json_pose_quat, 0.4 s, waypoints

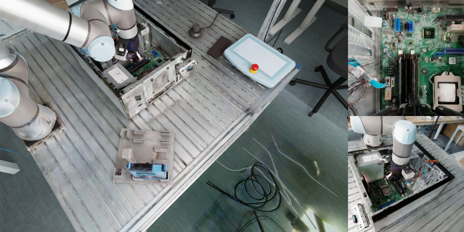R 478 -43 54, 0 0 -100, 0 -100 0, 3. Camera 195 -617 728, 31 33 -89, 74 -67 0
{"arm": {"position": [0.478, -0.043, 0.054], "rotation": [0.001, -1.000, -0.001, 0.000], "gripper": 0.003}}

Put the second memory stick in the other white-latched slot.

{"arm": {"position": [0.478, -0.044, 0.049], "gripper": 0.000}}
